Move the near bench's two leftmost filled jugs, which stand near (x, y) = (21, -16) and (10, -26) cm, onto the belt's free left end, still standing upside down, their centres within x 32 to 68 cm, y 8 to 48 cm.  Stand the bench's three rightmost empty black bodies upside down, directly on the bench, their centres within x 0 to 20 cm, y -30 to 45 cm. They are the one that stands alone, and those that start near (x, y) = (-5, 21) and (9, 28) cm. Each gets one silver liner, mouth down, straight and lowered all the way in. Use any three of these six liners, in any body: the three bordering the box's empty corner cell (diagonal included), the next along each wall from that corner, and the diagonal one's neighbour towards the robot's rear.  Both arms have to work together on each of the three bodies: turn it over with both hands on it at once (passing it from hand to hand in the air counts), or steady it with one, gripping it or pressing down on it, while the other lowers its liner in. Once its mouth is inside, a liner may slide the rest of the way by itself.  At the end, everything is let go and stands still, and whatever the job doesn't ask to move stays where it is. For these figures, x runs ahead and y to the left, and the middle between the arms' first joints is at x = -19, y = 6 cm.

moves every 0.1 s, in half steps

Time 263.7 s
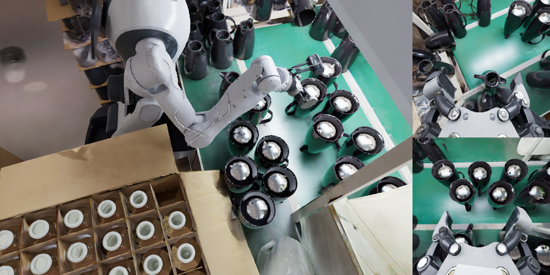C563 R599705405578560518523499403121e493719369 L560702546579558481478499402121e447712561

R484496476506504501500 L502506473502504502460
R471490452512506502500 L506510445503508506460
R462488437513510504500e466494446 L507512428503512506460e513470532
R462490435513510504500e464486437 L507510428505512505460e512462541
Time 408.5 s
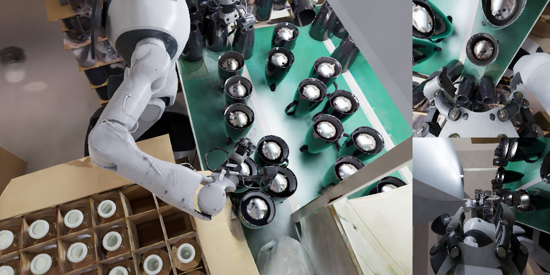C563 R538685350552501585500600499068e437658325 L528711478517595475418499443119e492649569

done
